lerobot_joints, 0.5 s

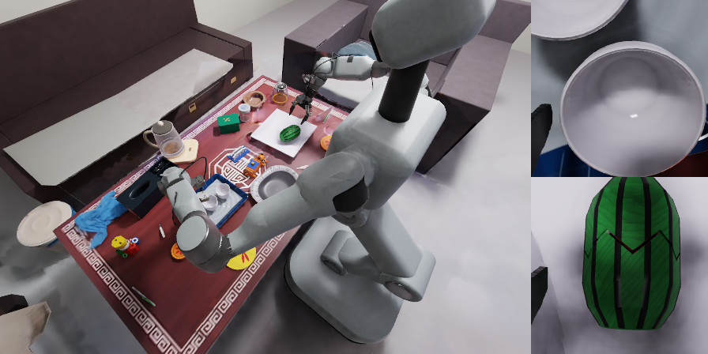R joints -16 24 -33 71 26 -1 -67, 470 -341 134, 11 54 -84, 98 -20 0, 98. L joints 5 -35 50 -72 10 3 68, 478 392 55, 0 0 -100, -97 23 0, 84. Camera -49 535 1035, 36 -43 -83, -76 -65 0
{"right_j1.pos": -15.6, "right_j2.pos": 23.8, "right_j3.pos": -32.9, "right_j4.pos": 71.3, "right_j5.pos": 25.8, "right_j6.pos": -1.1, "right_j7.pos": -67.3, "right_grip.pos": 98, "left_j1.pos": 4.5, "left_j2.pos": -34.6, "left_j3.pos": 49.5, "left_j4.pos": -72.3, "left_j5.pos": 9.7, "left_j6.pos": 2.6, "left_j7.pos": 67.9, "left_grip.pos": 83}

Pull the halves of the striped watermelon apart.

{"right_j1.pos": -15.6, "right_j2.pos": 23.8, "right_j3.pos": -32.9, "right_j4.pos": 71.3, "right_j5.pos": 25.8, "right_j6.pos": -1.1, "right_j7.pos": -67.3, "right_grip.pos": 99, "left_j1.pos": 0.7, "left_j2.pos": -30.9, "left_j3.pos": 48.0, "left_j4.pos": -78.0, "left_j5.pos": 8.5, "left_j6.pos": 4.3, "left_j7.pos": 73.3, "left_grip.pos": 84}
